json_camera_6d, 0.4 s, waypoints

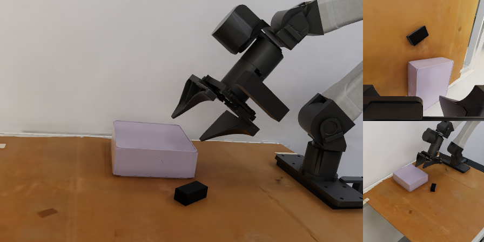R 17 7 641, -65 76 6, -71 -57 -40, 73. Camera 257, 14 -95 -27
{"arm": {"position": [0.017, 0.007, 0.641], "rotation": [0.275, 0.301, -0.913, -0.712, -0.575, -0.404], "gripper": 0.073}}

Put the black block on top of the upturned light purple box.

{"arm": {"position": [0.029, 0.010, 0.570], "rotation": [0.461, 0.344, -0.818, -0.761, -0.321, -0.564], "gripper": 0.074}}
